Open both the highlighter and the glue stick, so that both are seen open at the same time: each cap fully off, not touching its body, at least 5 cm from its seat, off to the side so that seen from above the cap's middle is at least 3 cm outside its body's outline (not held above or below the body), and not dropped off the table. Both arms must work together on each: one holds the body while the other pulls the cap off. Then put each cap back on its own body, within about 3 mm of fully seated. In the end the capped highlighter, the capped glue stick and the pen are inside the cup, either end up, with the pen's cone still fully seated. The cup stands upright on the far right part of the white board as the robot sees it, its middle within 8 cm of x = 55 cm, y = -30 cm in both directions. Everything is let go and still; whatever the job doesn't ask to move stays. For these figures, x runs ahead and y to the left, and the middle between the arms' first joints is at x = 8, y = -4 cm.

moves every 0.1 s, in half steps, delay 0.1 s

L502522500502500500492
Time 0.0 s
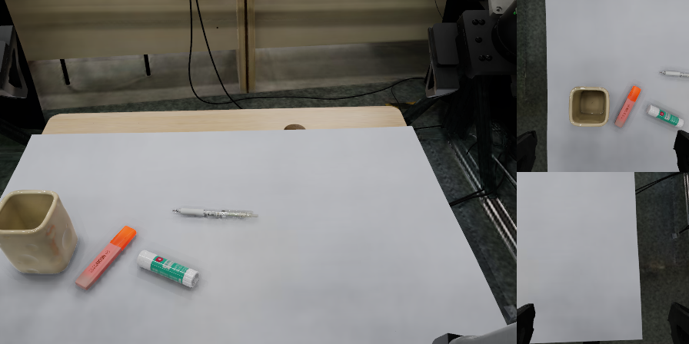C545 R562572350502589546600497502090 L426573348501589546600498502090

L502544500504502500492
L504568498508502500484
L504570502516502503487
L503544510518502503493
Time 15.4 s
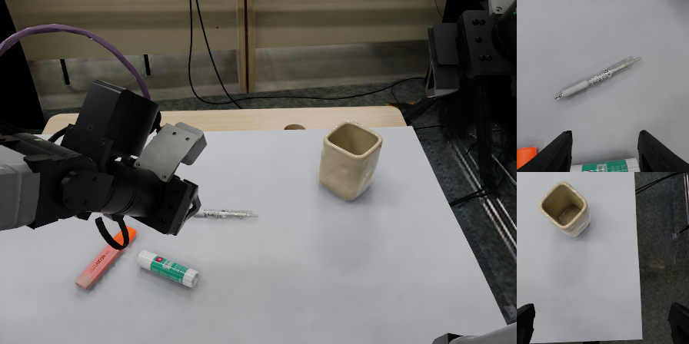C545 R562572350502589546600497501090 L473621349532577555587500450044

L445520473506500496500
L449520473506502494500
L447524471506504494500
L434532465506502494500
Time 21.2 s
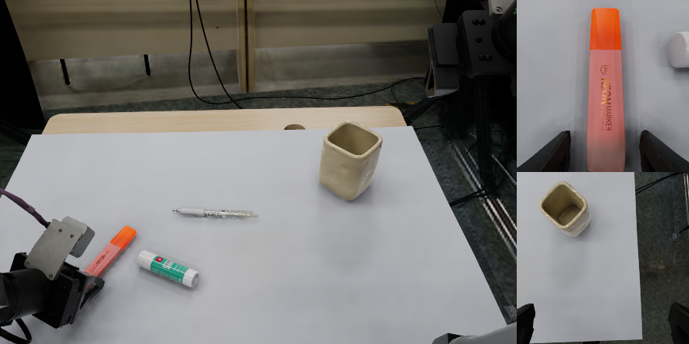C545 R562572350502589546600497501090 L439648337532573561590498456045

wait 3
L500498502502500500460
L500500500502500500460
L500500500500500500476
L500500500500500500478
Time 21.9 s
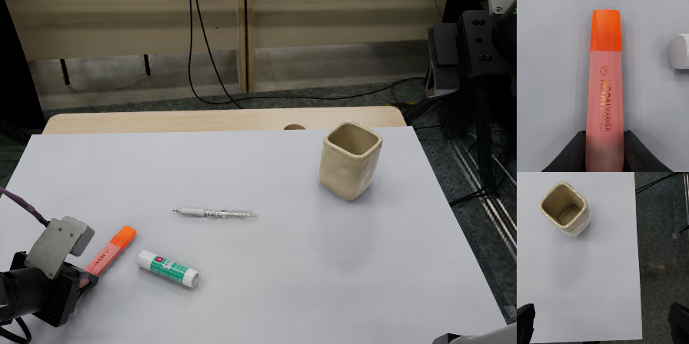C545 R562572350502589546600497501090 L439648337532573561590498456023

L500500500500500500478
L500500500500500500478
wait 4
R490520492492516510500 L500482500
R483542483483532519500 L500464500
R473564475475550529490 L526438507500514500490
R466572468468562536490 L554426511496528498490
R464572466466570538490 L586426508490542495490
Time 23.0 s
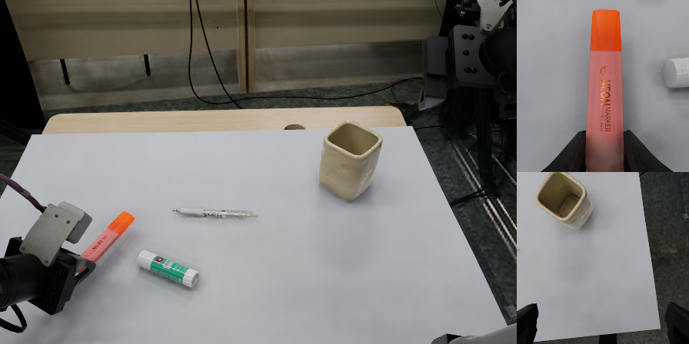C545 R559580347499593536598508484080 L441637341534570563586503450023

R464572466466576540495 L600430503486548495490
R464572466464578542492 L608434501484552497490
R462572468462578544494 L610434502486556499490
R459568470464576544492 L616448496486558499490
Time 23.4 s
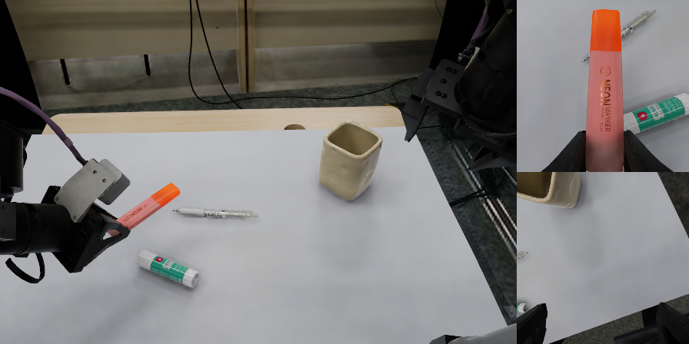C545 R555593342491598519580519443069 L461622345553571547565502424023

R457568470464576544495 L623460490488562499490
R457566472464578544493 L631484477490564499490
R457564476464578544495 L636500471492566500490
R457564478466578546492 L632520463496564498490
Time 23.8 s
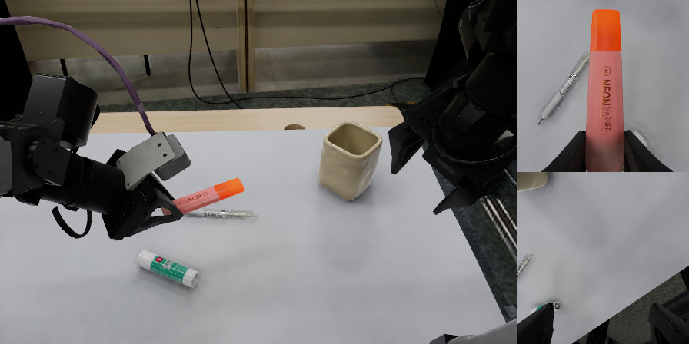C545 R549605336476597507550519416060 L484620343563574523535498406023

R457564478466578546494 L628532462498560498490
R457564476466578544491 L626536464500558494490
R455564478466576544494 L628536470504556492490
R457556482470568541493 L619530478506552490490
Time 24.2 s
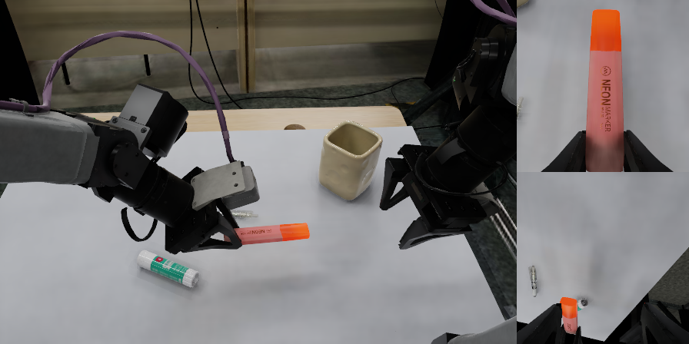C545 R544617331459591502513508401049 L504628335566575499505495400023

R461548486474562537500 L609526479506548490490
R472524497485542525500 L571510490505532490490
R482508503491526518500 L536498494505518490490
R490494507497514510500 L512492497502508492490
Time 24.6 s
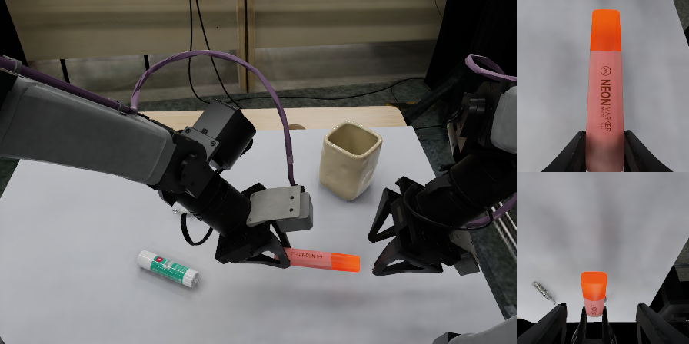C545 R540623330450586505492501400046 L515631333566574491489497401023

R492494500498508508500 L506494498500506494490
R492496496496506506500 L504494496498506494490
R494496494496504506500 L502494496498506494490
R494498492496504504500 L502496496
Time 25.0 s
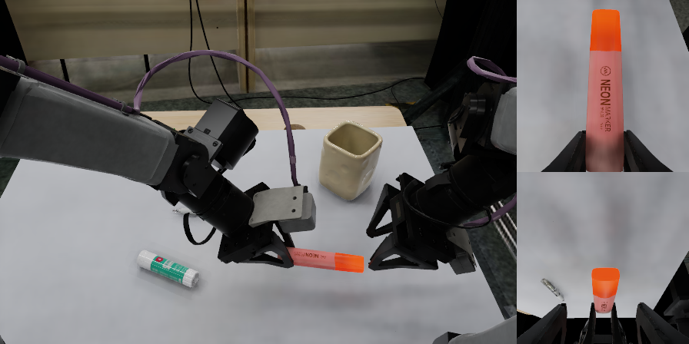C545 R540622331449586506490501401046 L515631333567573490488498401023

R496498492
R496500492
R498500494
R498500494
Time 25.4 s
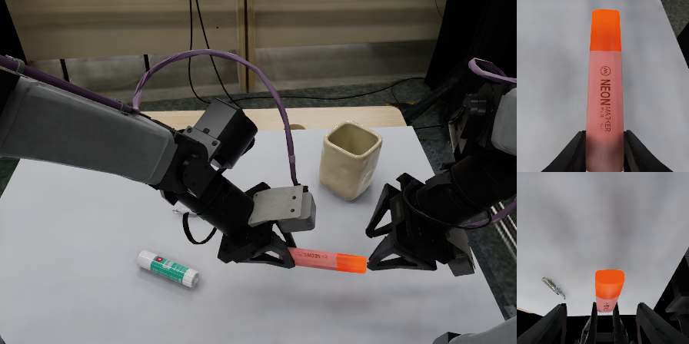C545 R540622330448585506489500401046 L515630332568572489486498401023

R500500496
hold
hold
hold
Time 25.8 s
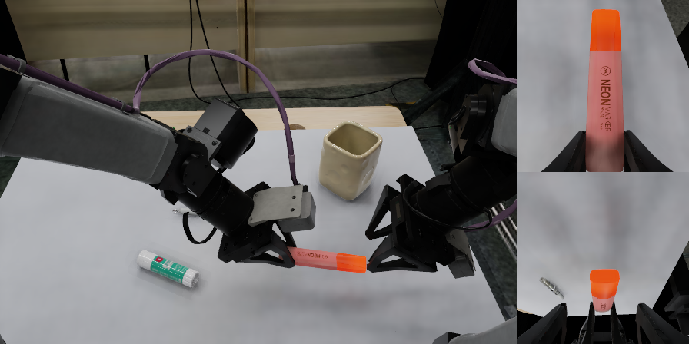C545 R540622330448585505489499401046 L515630332568572489486498401023

hold
R494512500
R488522499
R488522501
R488520509
R489518515506500496500
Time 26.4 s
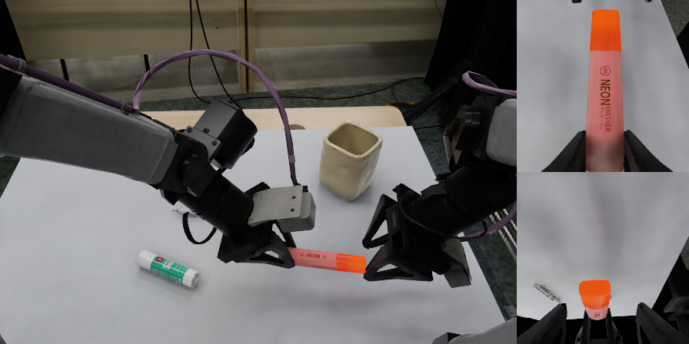C545 R538625328447585504488497401046 L515631332568572489486498401023

R489518513506500496500
R491516514506500496500
R493516514
R491516514
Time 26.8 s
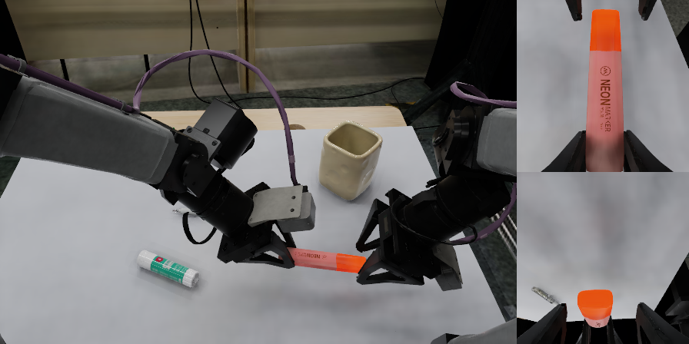C545 R536628328448585505488498401046 L515631332568572489486498401023

R493514512
R495512512
R497508512
R497508510
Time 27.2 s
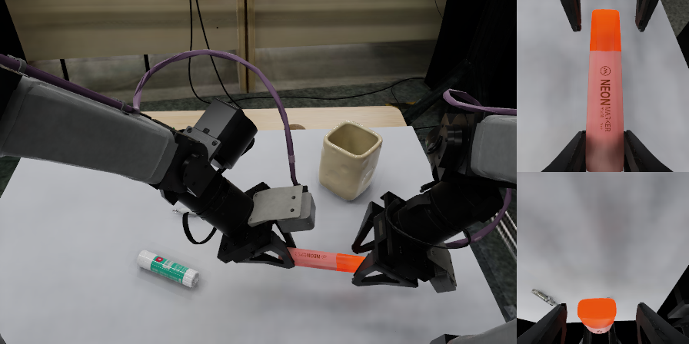C545 R536629329448585506487499401046 L515631332568572489486498401023

R500506508
R500506506
R500504506
R500506506
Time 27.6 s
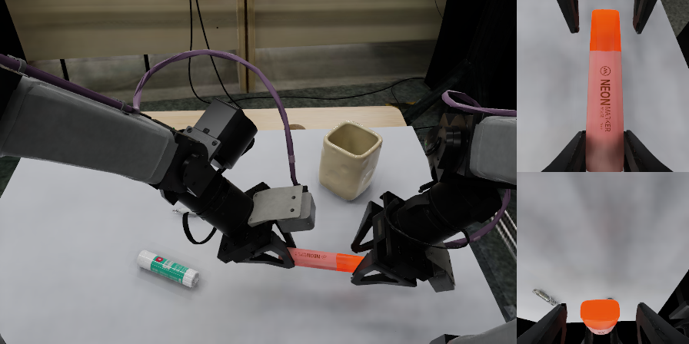C545 R536629329448585506487500401046 L515631332568572489486498401023

R500504504
R500504502
R502504500
hold
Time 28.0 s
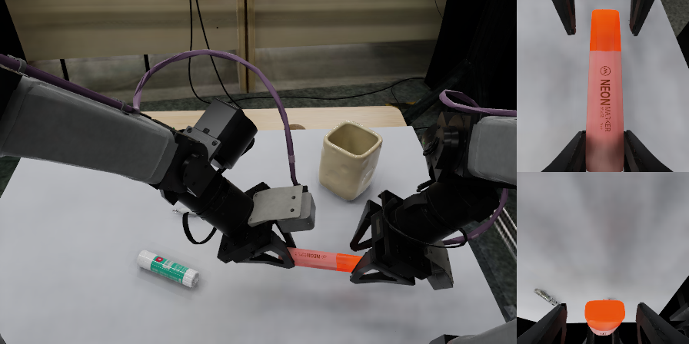C545 R535630330449586507488501401046 L515631332568572489486498401023

R500502500498500500460
R500500500498500500460
R500500500500500500477
R500498502500500500479
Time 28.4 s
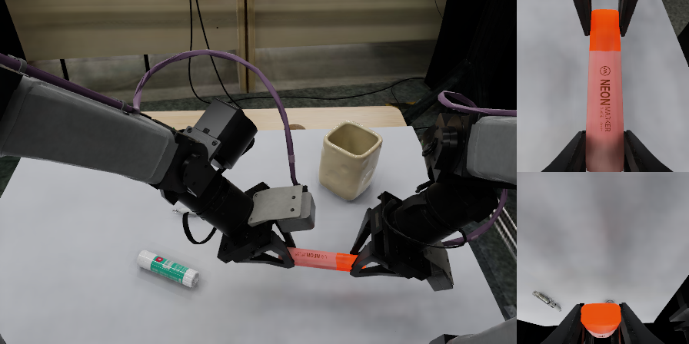C545 R535630330449586506488500401022 L515631333568572489487497401023

R500498502500500500479
R500498500500500500479
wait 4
R514506499498502492490 L484512501498496508490
R528514497497502484490 L468526500495492516490
R538518496495504478490 L456536502493488522490
R546522494495504472490 L444544501493486528490
R546522494495504472490 L446544501493486528490
R554524493494504466490 L436548501492484532490
R561526491492506464490 L430554500490482536490
R567528489492506460490 L424558500490482538490
R569530489492506458490 L420560498490480540490
R573530488492506456490 L416562498488480541490
R577532488490506453490 L410566497488478543490
R581534486490506451490 L406568497488478547490
R585534486491508449490 L400572495485476549490
R587534486491508447490 L398572495485476549490
R585534486491508449490 L400572495485476549490
R555520487492506468490 L432556493492484538490
